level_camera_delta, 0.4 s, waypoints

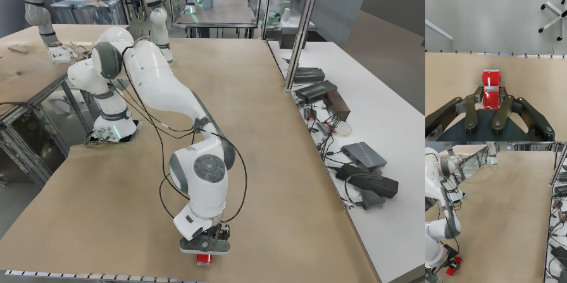R -23 697 282, -4 100 -3, -100 -4 3, 39. Camera 716, 0 67 75, 100 0 0

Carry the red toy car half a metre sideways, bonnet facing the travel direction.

R506500501504501495462
